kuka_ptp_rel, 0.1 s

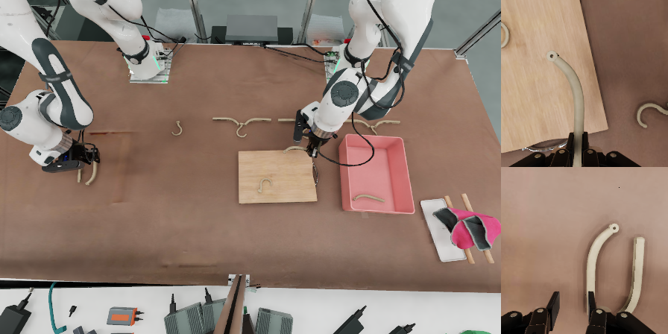R joints -4 20 -8 -129 3 150 -26, 527 -651 54, 0 -2 -100, 18 -98 2, 35. L joints -10 14 -18 -127 8 139 66, 488 265 124, -1 -1 -100, -98 18 1, 11. Camera 839 27 932, -32 0 -95, -1 100 0

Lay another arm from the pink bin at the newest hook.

R: PTP_REL {A1 -0.28, A2 0.60, A3 0.02, A4 0.65, A5 0.05, A6 -0.06, A7 -0.12}
L: PTP_REL {A1 -1.09, A2 0.54, A3 -0.37, A4 0.42, A5 0.31, A6 -0.02, A7 -1.91}
L: GRIP(0.1)
